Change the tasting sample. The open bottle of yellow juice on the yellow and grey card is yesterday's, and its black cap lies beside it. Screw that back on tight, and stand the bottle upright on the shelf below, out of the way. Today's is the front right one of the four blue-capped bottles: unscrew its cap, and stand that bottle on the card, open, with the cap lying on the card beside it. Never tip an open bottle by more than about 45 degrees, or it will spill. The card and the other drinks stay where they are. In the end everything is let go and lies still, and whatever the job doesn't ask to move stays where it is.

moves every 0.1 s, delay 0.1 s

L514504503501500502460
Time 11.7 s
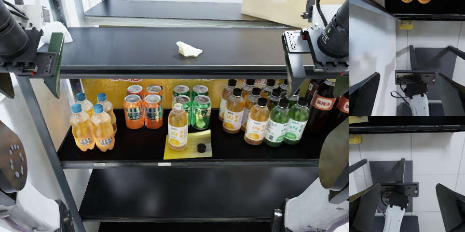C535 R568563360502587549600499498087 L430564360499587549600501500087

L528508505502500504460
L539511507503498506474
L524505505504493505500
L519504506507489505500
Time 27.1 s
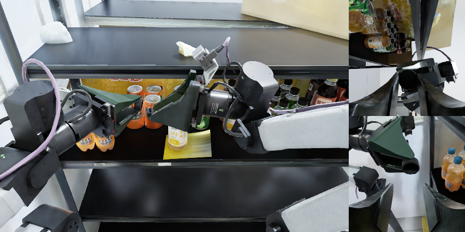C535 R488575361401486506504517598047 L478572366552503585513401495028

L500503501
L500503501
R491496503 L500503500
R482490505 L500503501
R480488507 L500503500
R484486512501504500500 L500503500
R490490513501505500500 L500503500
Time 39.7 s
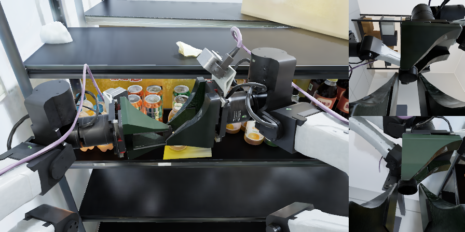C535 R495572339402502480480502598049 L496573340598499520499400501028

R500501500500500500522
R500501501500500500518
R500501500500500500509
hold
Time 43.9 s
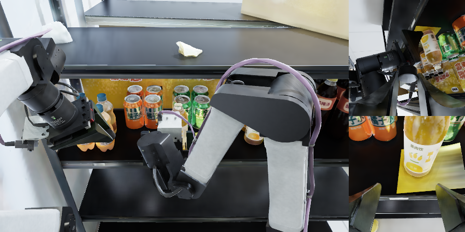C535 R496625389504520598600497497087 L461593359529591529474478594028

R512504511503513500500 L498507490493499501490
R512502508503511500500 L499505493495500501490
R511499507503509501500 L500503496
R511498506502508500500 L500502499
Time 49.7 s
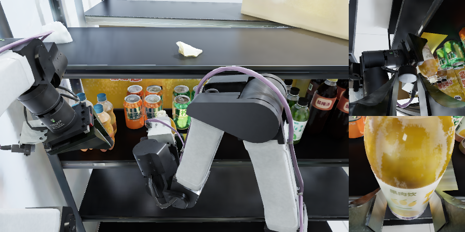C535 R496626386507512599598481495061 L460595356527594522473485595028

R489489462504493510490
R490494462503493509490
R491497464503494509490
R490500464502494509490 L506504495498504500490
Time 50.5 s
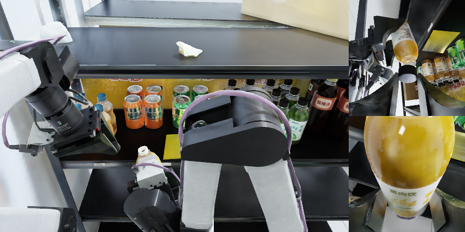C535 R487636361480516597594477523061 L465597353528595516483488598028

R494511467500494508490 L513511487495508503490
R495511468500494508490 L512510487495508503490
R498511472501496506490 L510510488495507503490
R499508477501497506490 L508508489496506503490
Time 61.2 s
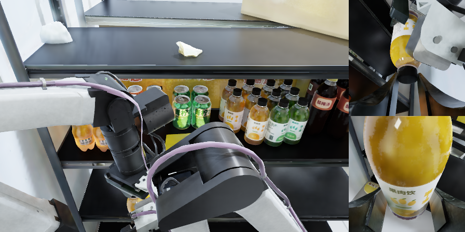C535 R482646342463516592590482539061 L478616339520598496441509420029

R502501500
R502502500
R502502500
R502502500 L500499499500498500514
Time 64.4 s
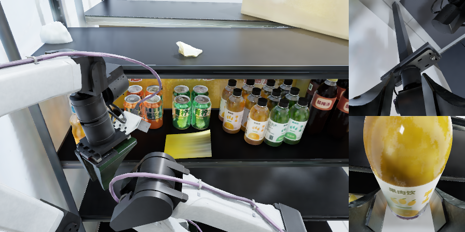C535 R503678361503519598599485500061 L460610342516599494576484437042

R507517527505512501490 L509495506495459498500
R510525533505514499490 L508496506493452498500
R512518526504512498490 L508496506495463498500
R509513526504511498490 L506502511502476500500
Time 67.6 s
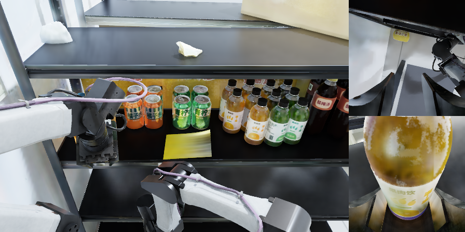C535 R505706408548506588588499452061 L451620367483581556598507521042

R502507500 L500496510506499500500
R502506500 L500496508505499500500
R502504500 L500497505504500500500
R501502501 L500498503
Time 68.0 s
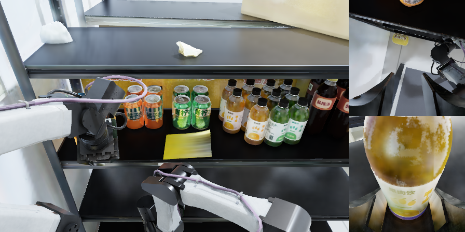C535 R505707408548506588588498452061 L451619369482579559597506522042

hold
hold
hold
hold
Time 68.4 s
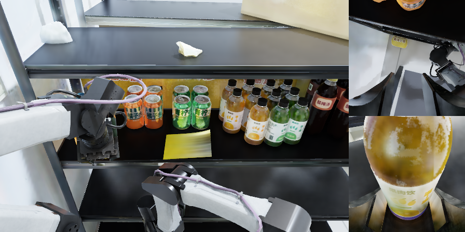C535 R505707408548506587588498452061 L451619370482578561597505522042

hold
hold
L500501499
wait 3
R499501500500499500527 L500501499499500501540
R499501500500499500527 L500501499499500501540
R499501500500499500524 L499501499499500500529
R502501499 L499501499499500500506
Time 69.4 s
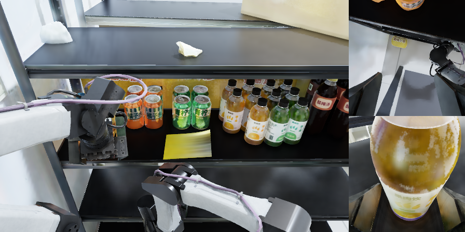C535 R505707408547507588588499453086 L451619370483578561597505522082

R503502498
R503502498
R502501498
R502501499
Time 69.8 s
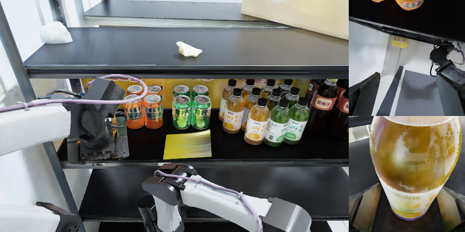C535 R505707408547507588588498453087 L451619370483578561598505522086

R491496490499498500500
R481492482499495501500
R471488474498492501500
R456479474499489503500
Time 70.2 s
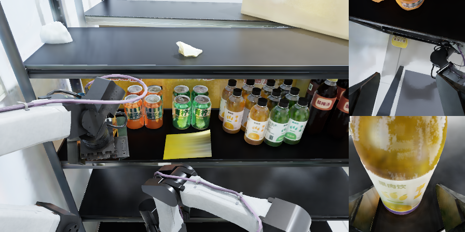C535 R506710404545508589589495455087 L451619370483578561598505521086

R452473481500490505500
R453473482500491505500
R456475480499492505500
R461478480499492504500
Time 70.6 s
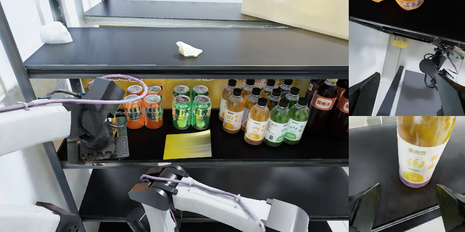C535 R495706396535511593594495466087 L451619370483578560598505521086

R478477475496494509500
R497476471493497514500
R504476475493499515500
R506475474493501518500
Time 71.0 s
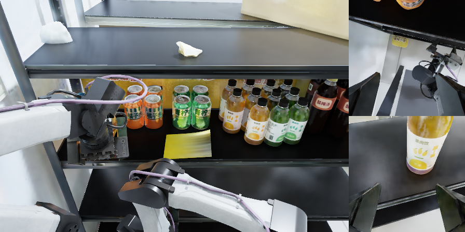C535 R493701388528518594596499472087 L451619369483578560598505521086

R507475472492502520500
R509473472491503518500
R509469472490505518500
R509467473489506518500
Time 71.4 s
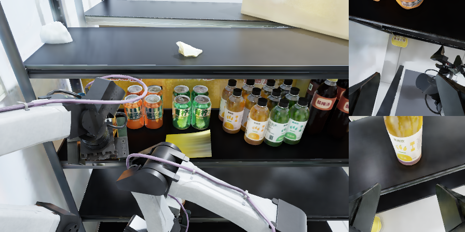C535 R498695379525531592595512470087 L451619369483578560598505521086

R508468475490506516500
R508464476489507515500
R513464475488508513500
R512466478489508511500
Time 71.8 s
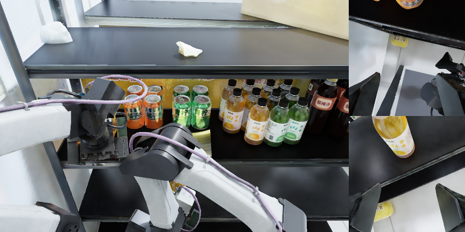C535 R501687373525545586590523462087 L451619369483578560598505521086

R512463479488509511500 L500503507504498502500
R515462479486510511500 L500507513507496503500
R517466481487509508500 L500507515508495503500
R518464482486510508500 L500505520512493504500
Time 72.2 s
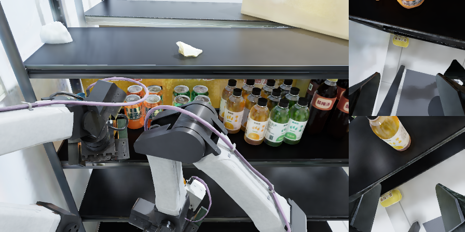C535 R503676367523558578583531453087 L451621370481578559597507521086

R522464482484511507500 L501501526516491504500
R524469482486510504500 L500499524515492503500
R523465482485510505500 L499498525517491503500
R526465479483510506500 L499496526518490503500
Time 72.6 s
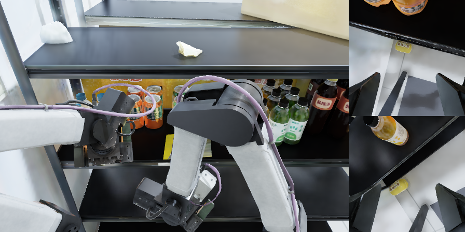C535 R504665365522570569574534442087 L451625373475573563596511525086

R527470480485509504500 L500496523516491502500
R526467480484509505500 L500494523517491502500
R527468476482509505500 L500493523519490502500
R527473478484508503500 L500493520517491502500
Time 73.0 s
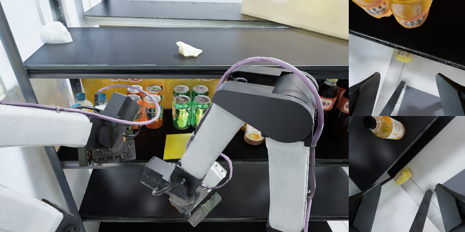C535 R507655363519580557565534432087 L452626378470566569594511531086

R527469477484509505500 L500493520517491502500
R528469473482509505500 L500491521518491502500
R526471476484508504500 L500491518516492502500
R523467476484509506500 L500491517517491502500
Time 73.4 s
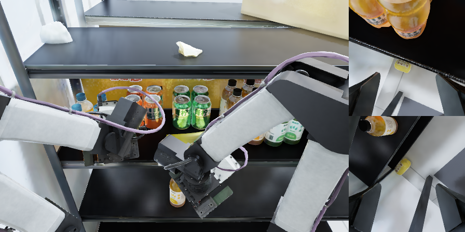C535 R512645360515588545555531422087 L452627382464558573593512536086

R521464475482509508500 L500490517518490502500
R518466477484508507500 L500491514517491501500
R517462475484508509500 L499491513517491501500
R518462471482508509500 L499490513518490502500
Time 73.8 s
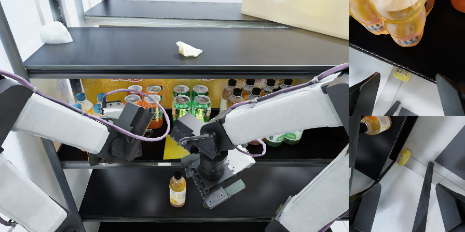C535 R517636357510594533544526414087 L453627385459549577591511541086

R517467473484507507500 L499491512516491501500
R516463471484507509500 L499491511517490502500
R516462467482507510500 L498490511518490502500
R515466470484506508500 L499491509517491501500
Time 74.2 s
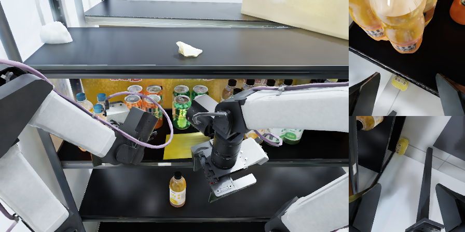C535 R519627355503597523534520408087 L453627388454542579588511546086

R513464468484506509500 L498491508517490501500
R513466466484505509500 L499490508517490501500
R513465467485506509500 L499491508516490501500
R509473470488504507500 L499491506513492500500
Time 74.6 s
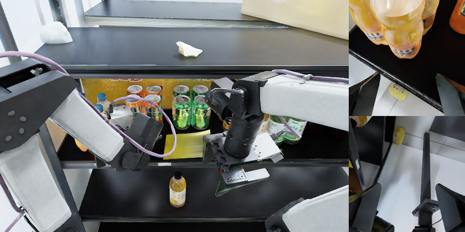C535 R524616351494599510522511403087 L453628390448531580585509552086

R507477470489502506500 L499489506513493499500
R506480472490502506500 L500489506512493499500
R506478474491503506500 L501492505511493500500
R505478476493503506500 L500493504510494500500
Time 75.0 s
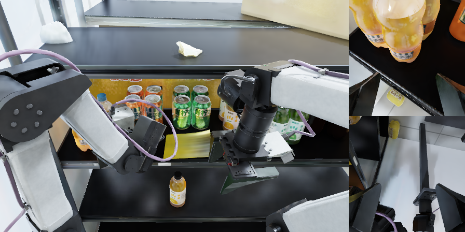C535 R526611348489599503517505402087 L453628391445526579583507556086

R504480477493502506500 L501491505511494499500
R504482477494502505500 L502489505511495498500
R503482478494501505500 L502490504510495499500
R503482478494501505500 L502491504509495499500
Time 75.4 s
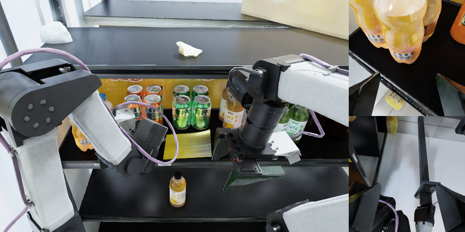C535 R526608346484599500513502401087 L453628392442522579581506558086

R503483480495501504500 L501492504508495500500
R502486481496501503500 L501492504507496500500
R501488481496500503500 L502491504507496499500
R501490483497500502500 L502490503507497499500
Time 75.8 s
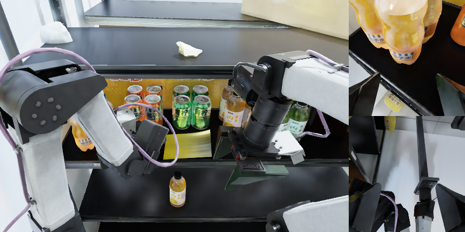C535 R527606344482598498512500401087 L453628392441520578580505559086

R502490484497500502500 L502491503506497499500
R502490485 L502491503506497499500
R501490485 L501493502504497500500
R501492486 L501495502503498499500
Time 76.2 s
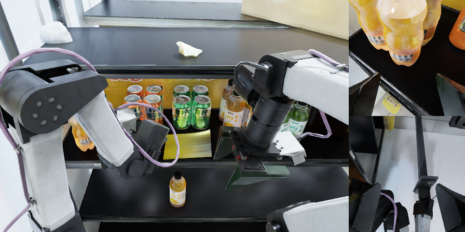C535 R527605343481598497512500401087 L453627392440518578580503560086

R501496489 L501497502
R501499493
R501500497
hold
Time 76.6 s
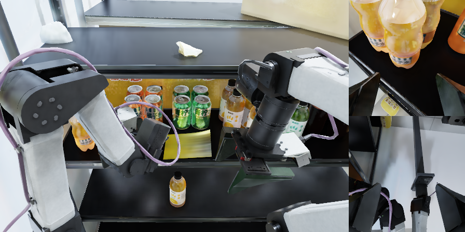C535 R527603341480598496512498401087 L454626393439517577579502562086

hold
hold
hold
L491504508501498502500
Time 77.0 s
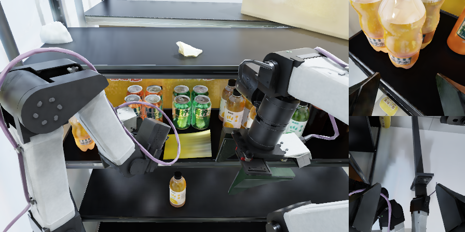C535 R527603340480598495512497401087 L454626393439516577579500562086

L484506516502496503500
L484506516502496503500
L483501517503496502500
L488497517505498501500
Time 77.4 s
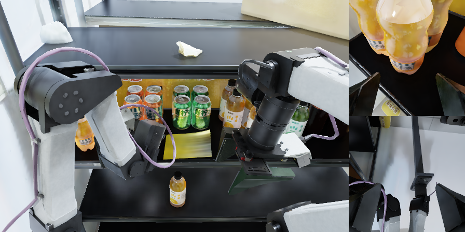C535 R527603340480598495512497401087 L450629396435514575576503565086

L489498516504498501500
L492498514503499501500
L495495513504500500500
L495497512503500500500
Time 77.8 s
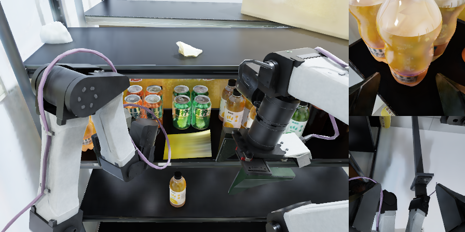C535 R527603340480598495512497401087 L446629399432511572573502569086

L494499511
L493500510501500501500
L494500510
L495501509501501501500
